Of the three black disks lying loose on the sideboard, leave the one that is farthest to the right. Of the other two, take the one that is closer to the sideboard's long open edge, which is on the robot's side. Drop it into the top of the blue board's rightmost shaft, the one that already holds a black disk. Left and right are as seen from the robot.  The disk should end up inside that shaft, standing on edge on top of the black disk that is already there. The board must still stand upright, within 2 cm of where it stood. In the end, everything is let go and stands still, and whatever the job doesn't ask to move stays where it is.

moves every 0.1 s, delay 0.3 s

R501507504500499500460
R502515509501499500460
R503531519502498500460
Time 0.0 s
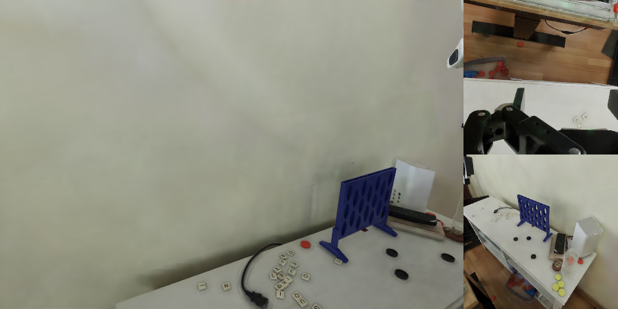C517 R612531336499595470413484453088e654433251

R506546527503496500469
R509560534503494499478
R511569538503493499488
R511573541503493499500
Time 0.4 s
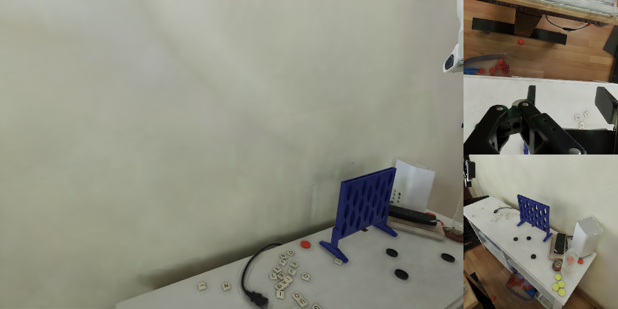C517 R611536340498596472414485452056e652432255

R511575542503493499500
R512575543503492498500
R512575543504492498500
R512575543504491498500
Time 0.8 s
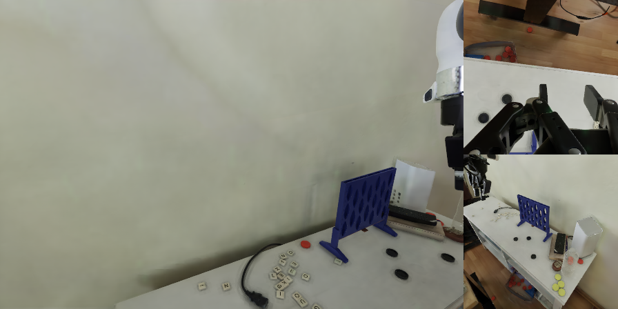C517 R613556350500597476416487447044e646430270

R511575544505491498500
R510575545505490498500
R510576545506490498500
R510578544506489498500
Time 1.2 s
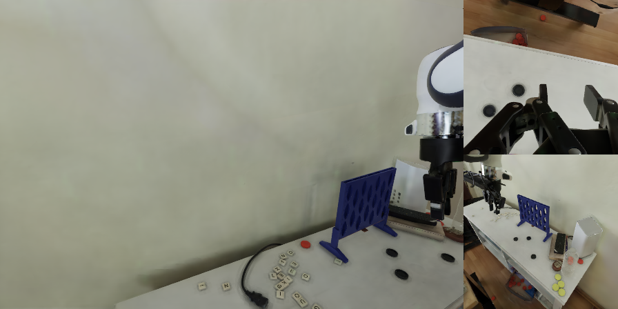C517 R615578361502598482420491441044e638432291

R510580542507488498500
R509575537506489498500
R507570532505490499500
R505557525503493499500
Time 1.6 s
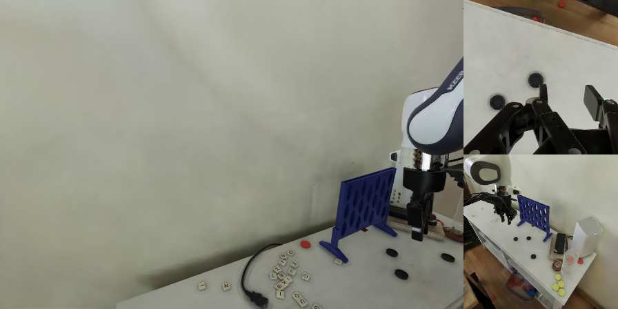C517 R617599372505599489425496434044e629441312

R503546520502495500500
R501531515501496500500
R499520512501497501500
R499510509
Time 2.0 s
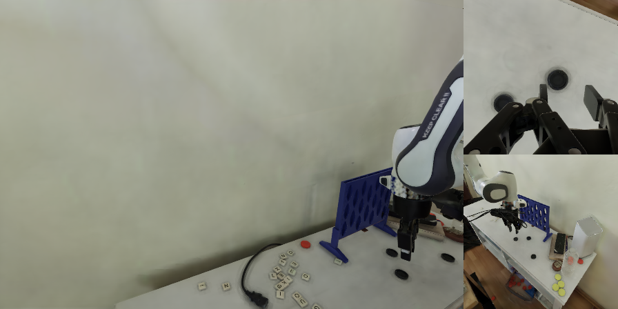C517 R619618377507599493429500429044e624453326

R499503508
R500500506
R500499505
R500499504
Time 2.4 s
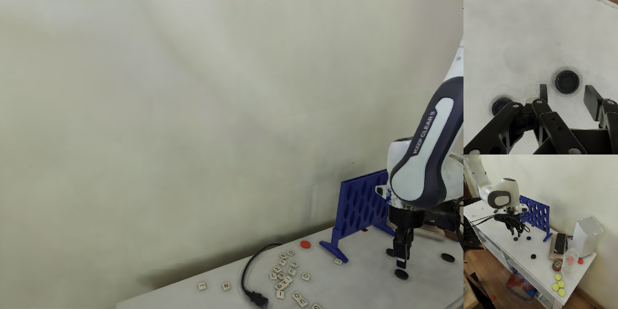C517 R619623379507599493430500428044e622458331

R499499504
R500499504
R500499503
hold
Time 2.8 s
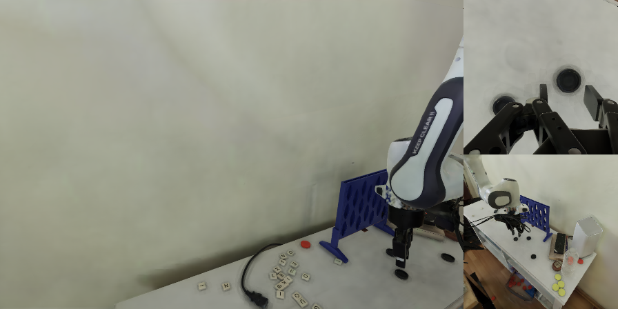C517 R619623380507600493431500428044e622458332

hold
hold
hold
hold
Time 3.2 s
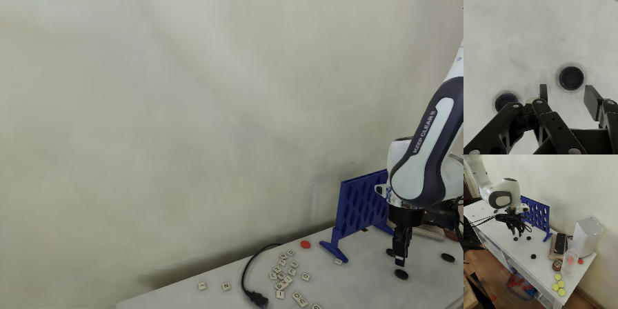C517 R619623381506600494431500427044e623458332

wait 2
R498506496
R497510492
R497511492
R497514491
R498514492
R498513493
R498512495
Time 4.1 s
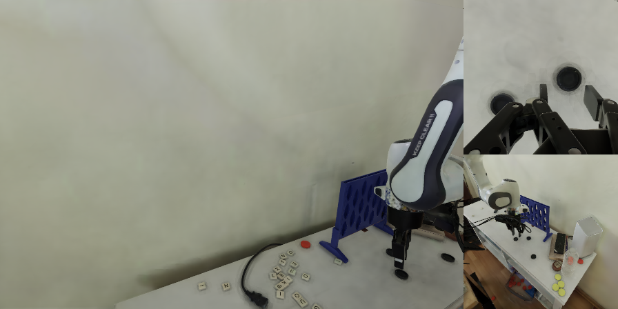C517 R618625379506600494432499427044e623460333

R498511496
R498511498
R498509499
R498508500
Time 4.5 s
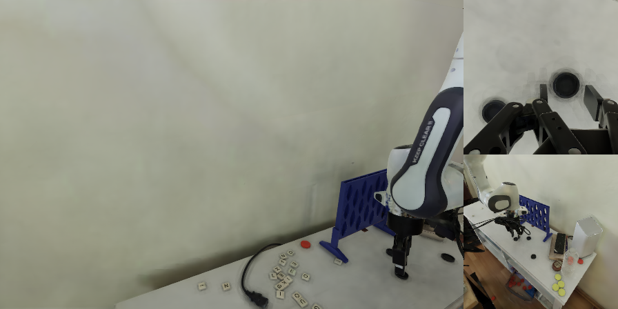C517 R618628378506600494432499426044e622462334

R498508501
R498506501
R499505501
R499504501
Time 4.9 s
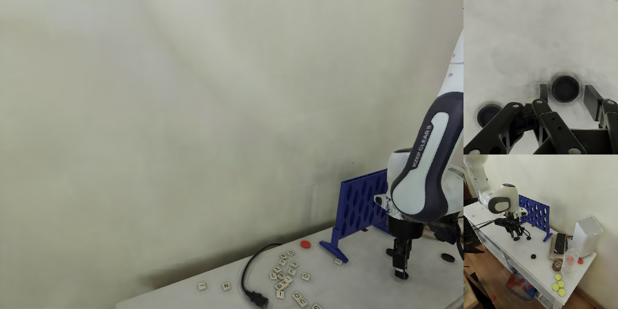C517 R618630377506600494433499426044e622463335

R499503501
R499502500
R499502500
R499502500
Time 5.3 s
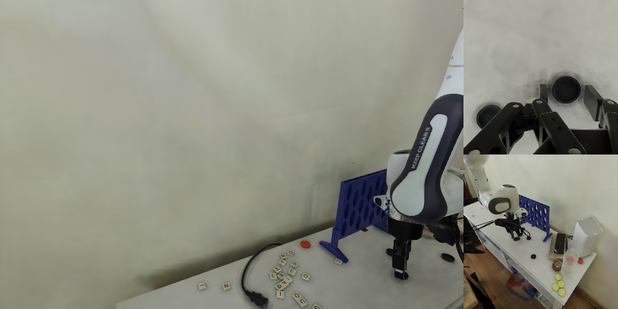C517 R618631378506600494433499426044e621464336

R499502500
hold
hold
hold
hold
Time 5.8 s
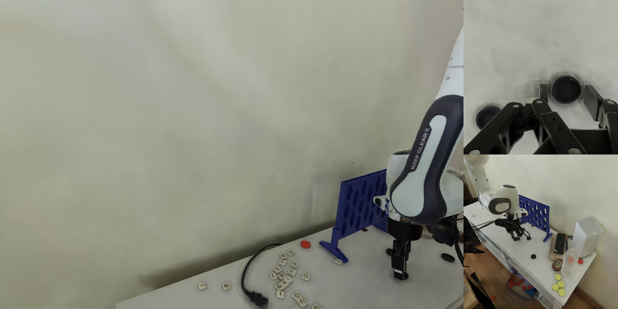C517 R617631377506600494432500427044e621464336

hold
hold
R501499500500500499460
R500499500500500500460
R500499500500500500460
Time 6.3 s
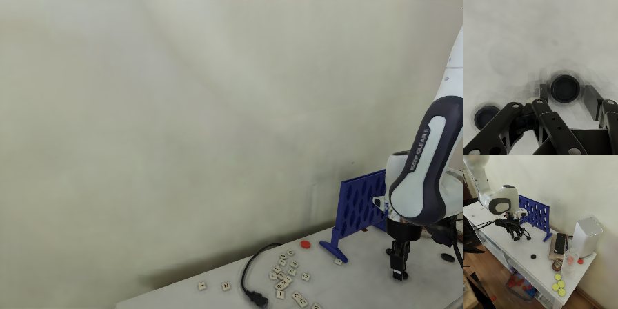C517 R617631378506600494431500427044e621464336

R500499500500500500469
R500499500500500500470
R500499500500500500470
R500500500500500500470
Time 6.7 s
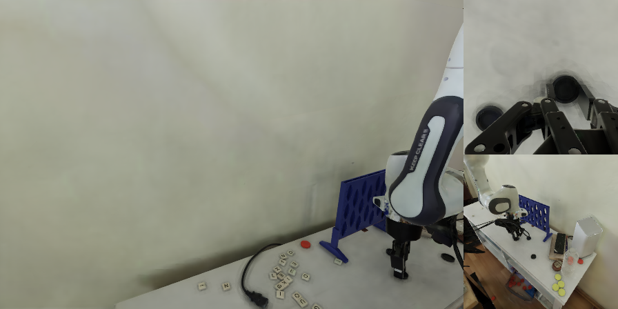C517 R617631378506600494431500427030e620464335

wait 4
R500493500
R500486500
R500468500
R501450500
R502427498501500502490
R504410496502500503490
R507399496506500508490
R510396496509499512490
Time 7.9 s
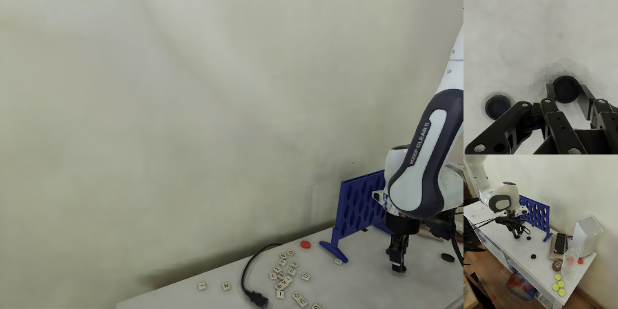C517 R617624381506600496431501428030e622458331

R514398498513499517490
R517402501516500519490
R520411508519502520490
R520420514521504520490
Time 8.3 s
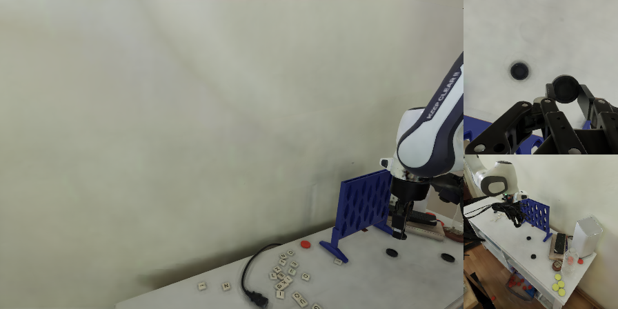C517 R617597386496600506429501430030e630443315

R519435519522505519490
R514457514516503513490
R513464518517503513490
R512471526519504514490
